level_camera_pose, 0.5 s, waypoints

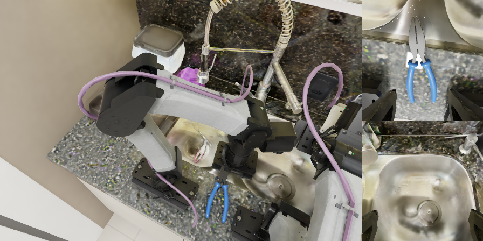R 347 518 306, 33 71 63, 89 0 -46, 89. L 132 615 258, -2 100 -1, 95 2 -32, 50. Camera 876, 0 82 57, 100 0 0
R587630326533571563589500454089 L533654314498600499595502468050

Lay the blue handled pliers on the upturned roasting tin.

L531654312498600499597502474050
